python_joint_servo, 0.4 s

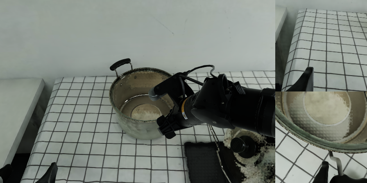R joints 47 95 -66 -24 42 27, 318 -55 140, 48 11 -87, 50 -85 17, 79. L joints 2 6 -2 -12 21 6, 181 284 153, 93 -5 -36, -2 -100 8, 100. Camera 17 34 572, 68 3 -73, 0 -100 -4
right.servo_j([0.826, 1.652, -1.148, -0.414, 0.732, 0.473])
right.gripper.move(0.079)
left.servo_j([0.037, 0.100, -0.033, -0.207, 0.366, 0.108])
left.gripper.move(0.100)

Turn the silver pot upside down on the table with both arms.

right.servo_j([0.654, 1.618, -1.107, -0.048, 0.609, -0.224])
right.gripper.move(0.038)
left.servo_j([-0.101, 0.431, -0.267, -0.233, 0.407, 0.339])
